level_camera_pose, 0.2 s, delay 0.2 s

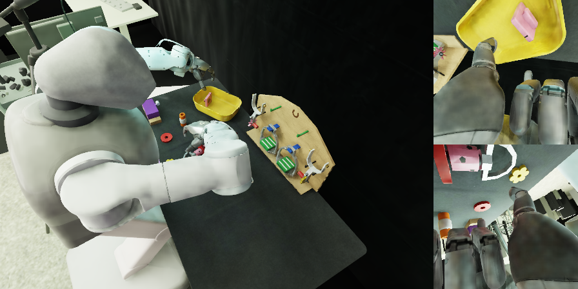R -126 837 690, -39 92 6, 15 13 -98, 66, tips -58 -58 202, -56 -137 201, -27 -79 96, -7 -82 91, 12 -87 82. L -55 792 1044, 17 98 -9, 42 1 91, 73, tips -60 54 197, -61 141 197, -26 79 97, -7 82 92, 11 86 82. Camera 926, 0 78 63, 100 0 0
R469709423461592506515513402066t500500500i500500500m500500500r500500500l500500500 L486698511517598491542501591073t500500500i500500500m500500500r500500500l500500500

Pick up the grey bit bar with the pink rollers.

R472713419486599501546507411069i500501500 L486698511517598490542501591075t500501500
